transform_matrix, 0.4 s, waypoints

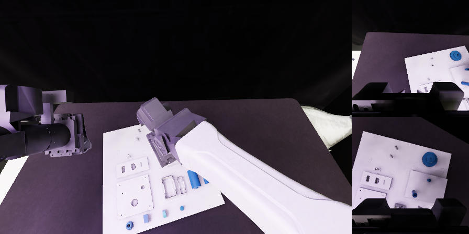R 340 -8 96, 35 14 -93, 43 -90 3, 38. L 367 250 167, 58 0 -82, -1 -100 -1, 33. Camera 166 -20 565, 58 -2 -81, -7 -100 -3
right matrix: 0.833 0.429 0.349 0.340 0.407 -0.903 0.138 -0.008 0.374 0.027 -0.927 0.096; gripper: 0.038
left matrix: 0.818 -0.006 0.576 0.367 -0.009 -1.000 0.003 0.250 0.576 -0.007 -0.818 0.167; gripper: 0.033

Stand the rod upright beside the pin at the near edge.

right matrix: 0.783 0.545 0.300 0.363 0.515 -0.839 0.177 -0.017 0.348 0.016 -0.937 0.082; gripper: 0.039
left matrix: 0.822 -0.017 0.570 0.367 -0.019 -1.000 -0.002 0.250 0.570 -0.009 -0.822 0.167; gripper: 0.032
